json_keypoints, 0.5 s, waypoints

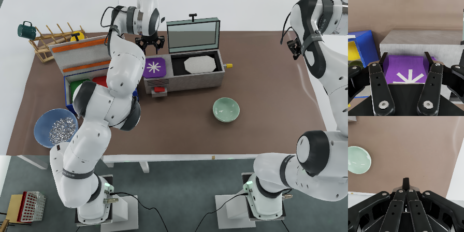R 418 -476 376, 0 -1 -100, 9 -100 1, 0. L 622 126 175, -2 4 -100, 10 -99 -4, 56. Camera -230 27 1163, 44 -1 -90, -2 -100 0
{"right": {"points": [417.8, -474.4, 495.6, 416.8, -465.9, 375.5, 418.6, -485.8, 375.7]}, "left": {"points": [624.3, 121.3, 294.9, 626.0, 87.8, 173.6, 618.0, 163.4, 176.4]}}

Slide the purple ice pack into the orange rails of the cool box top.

{"right": {"points": [417.8, -474.3, 495.5, 416.9, -465.8, 375.4, 418.6, -485.7, 375.6]}, "left": {"points": [635.4, 117.9, 275.5, 637.0, 80.6, 155.3, 631.0, 156.3, 155.7]}}
